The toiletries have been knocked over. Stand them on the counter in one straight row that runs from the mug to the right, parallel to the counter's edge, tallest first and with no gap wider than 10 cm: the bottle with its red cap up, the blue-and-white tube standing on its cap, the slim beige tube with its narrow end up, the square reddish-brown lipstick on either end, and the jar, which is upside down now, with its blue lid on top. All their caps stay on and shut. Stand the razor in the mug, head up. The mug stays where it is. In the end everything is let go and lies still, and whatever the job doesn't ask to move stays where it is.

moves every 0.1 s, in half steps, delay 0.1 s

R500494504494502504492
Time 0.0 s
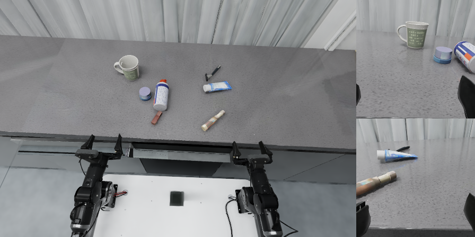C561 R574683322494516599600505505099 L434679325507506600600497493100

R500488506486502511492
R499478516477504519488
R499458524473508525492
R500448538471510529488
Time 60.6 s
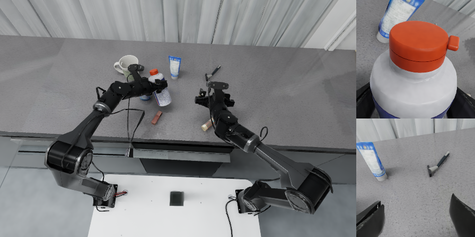C561 R536657367493545589599515500064 L485664380560551562579450465063

R528566583486526497494 L482462549517482483490
R523562561486520497500 L484460537513484483490
R527562561488520497488 L486456535513484483490
R531562569488524497488 L488450535515486483490
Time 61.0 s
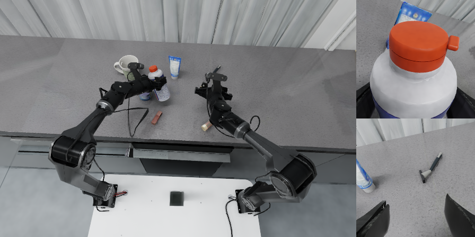C561 R538661378502548588598516489053 L483665386557546568581456462063

R535564579488528499494 L488448539517488483490
R531558559488522497500 L491446530513490481490
R535558557488524499500 L489438534515488483490
R537558562488526499500 L492430540517488485490
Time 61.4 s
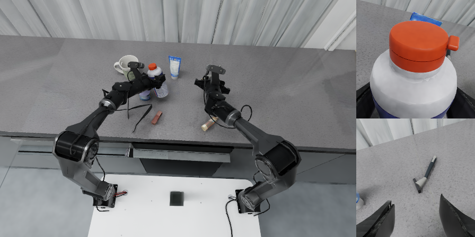C561 R540665390510549587596517479045 L482667392553542573584463461063

R539562574490530500500 L492424548524486489490
R534558553490524498500 L495426534517490485490
R532556553492526500500 L495424532517488487490
R531554561492530500500 L501420534517488487490
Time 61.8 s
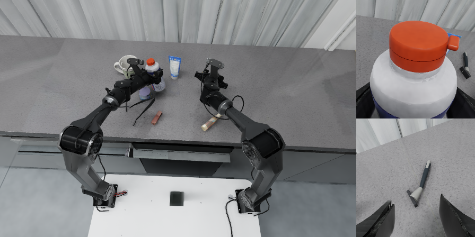C561 R543670401520550584593518467045 L478668401545539580589473464063

R533556571494534500500 L502414538522488493490
R532550545492526498500 L505416524517492487490
R524546537494526498500 L505410530520490491490
R516540539496530498500 L506402542526486497490
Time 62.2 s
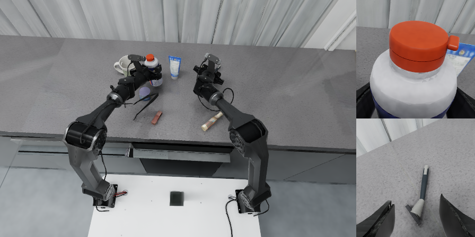C561 R545676412530551580587519455045 L476668408535538586594483469063

R509534534498530498500 L502394552530480503490
R505532520498526496500 L500392550532480505490
R506524504496516496500 L501396532528486497490
R504516498498512496500 L501398526526488495490
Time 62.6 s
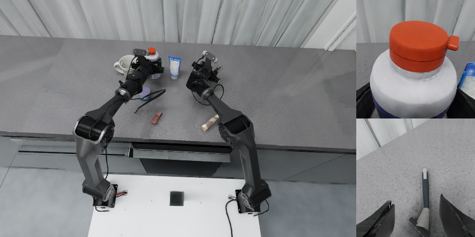C561 R545680419541550576580520444045 L475666417521534592598498479063

R506510496498510496500 L501400522524488495490
R510508496498508496500 L501400514524490493490
R514506493496506496500 L498408508520494489490
R514506493496504496500 L498412504517496485490
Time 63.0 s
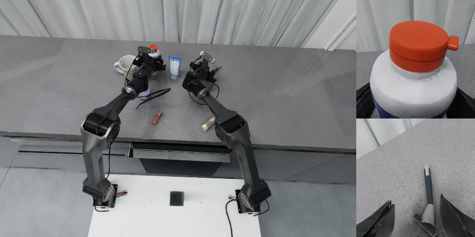C561 R543681419543550575578520441045 L475667422512532594599507485063

R514504493496504496500 L502412502517498483490
R514506493496502494500 L504412498517498483490
R516506491496502494500 L504410496517500481490
R514506491496502494500 L506410494517502479490
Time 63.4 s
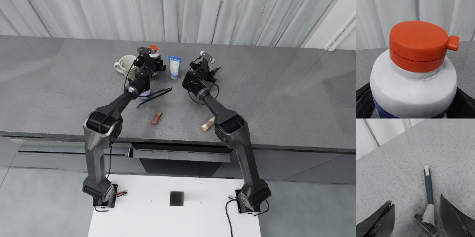C561 R543681419544550575578521441045 L474670424508534594599510488063

R514506491496502494500 L508410494517502479490
R516506493496502494500 L506406494517502479490
R514506493496502494500 L506402494519502479490
R514506491496502494500 L506398494519504479490
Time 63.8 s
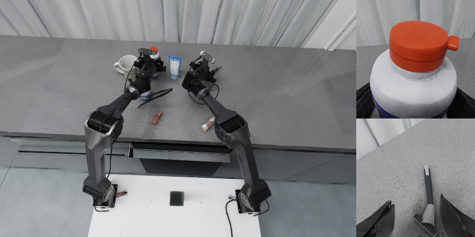C561 R543681419544550575578520441045 L474672424507535593599510489063

R514506491496502494500 L506396492519504479490
R514506493496502494500 L506396492519504479490
R514506493496502494500 L506396494519504479490
R514506491496502494500 L506396494519504479490
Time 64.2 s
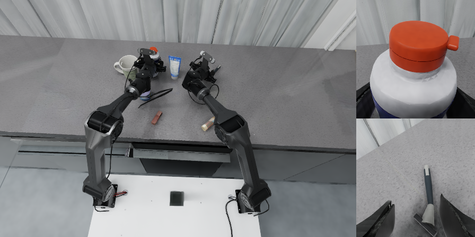C561 R543681419544550575578520441045 L474672424507535593599510489063

R514506491496502494500 L506396494519504479490
R514506493496502494500 L506394494521504479490
R514506493496502494500 L508394494521504479490
R514506491496502494500 L508396494521504479490
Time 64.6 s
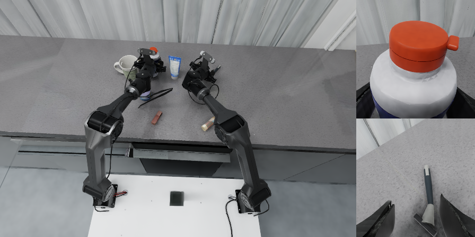C561 R543681419544550575578520441045 L474672424507535593599510489063

R514506491496502494500 L506396492519504479490
R514506493496502494500 L506396492519504479490
R514506493496502494500 L506398492519504481490
R514506491496502494500 L506396492519504479490
